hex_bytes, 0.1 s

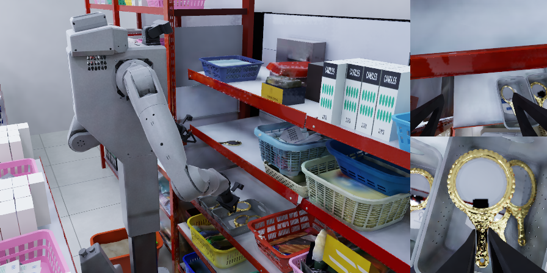R 136 974 1617, 33 89 32, 69 0 -72, 17. L -77 741 1999, 72 62 30, 37 1 -93, 89. Camera 1050, 0 34 94, 100 0 0

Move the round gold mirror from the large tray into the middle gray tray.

8068097FF800800800FFF800800800800800800018
